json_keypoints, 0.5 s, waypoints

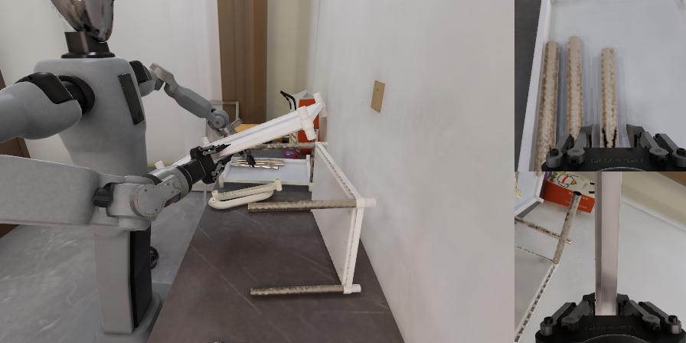R 400 -149 389, 48 88 7, -39 14 91, 21. L 412 565 53, 61 -7 -79, -12 -99 0, 39. Camera 514 -856 646, -5 91 -41, 100 6 0
{"right": {"points": [343.1, -254.5, 380.3, 408.3, -152.2, 369.9, 392.3, -146.5, 407.6]}, "left": {"points": [339.2, 574.4, 148.1, 408.9, 536.2, 53.4, 416.0, 594.8, 53.4]}}

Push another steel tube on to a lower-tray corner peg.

{"right": {"points": [343.1, -254.5, 380.0, 404.2, -150.8, 379.5, 396.5, -148.0, 397.7]}, "left": {"points": [340.0, 574.9, 134.8, 409.8, 537.5, 40.1, 416.6, 595.1, 40.1]}}
